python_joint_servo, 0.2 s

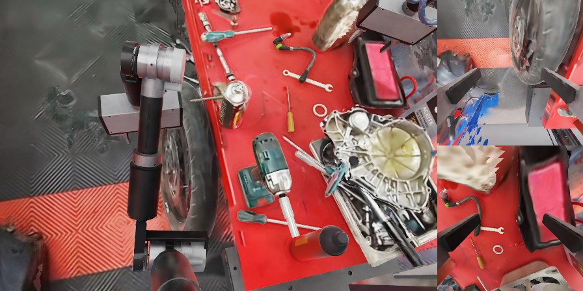R joints 147 -98 -97 -65 0 112 37, 618 -192 132, 18 0 -98, -44 -89 -8, 82. L joints -111 -87 104 -111 -10 132 -16, 464 411 100, -2 0 -100, -4 -100 0, 82. Camera 148 388 835, 34 -17 -93, -21 -97 10
right.servo_j([2.559, -1.706, -1.686, -1.138, -0.006, 1.953, 0.642])
right.gripper.move(0.082)
left.servo_j([-1.945, -1.524, 1.810, -1.941, -0.176, 2.306, -0.285])
left.gripper.move(0.082)

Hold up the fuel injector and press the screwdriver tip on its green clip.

right.servo_j([2.642, -1.731, -1.843, -0.919, 0.135, 1.786, 0.691])
